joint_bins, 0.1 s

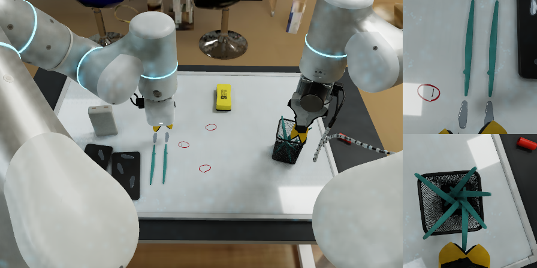R joints -129 74 -21 115 -63 41 138, 621 -246 139, -1 0 -100, -41 -91 0, 6. L joints 131 46 20 104 64 51 49, 739 120 50, 0 0 -100, 0 100 0, 23. Camera 61 34 836, 64 -3 -77, -3 -100 1

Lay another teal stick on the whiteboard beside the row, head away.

124 136 134 134 132 123 127 0 128 135 133 132 127 130 126 44
